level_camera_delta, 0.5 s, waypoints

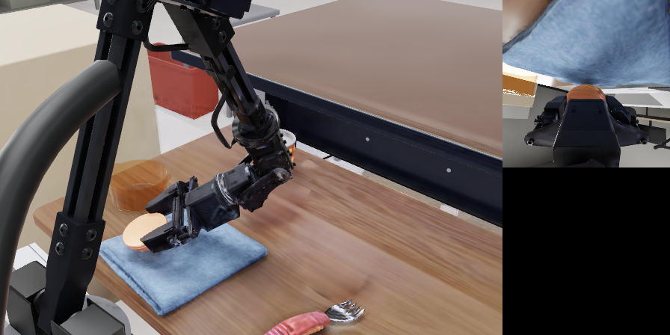R -112 370 511, -86 51 1, 7 13 -99, 51. Camera 418, 0 50 87, 100 0 0

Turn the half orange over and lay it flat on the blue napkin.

R501472502495504452459
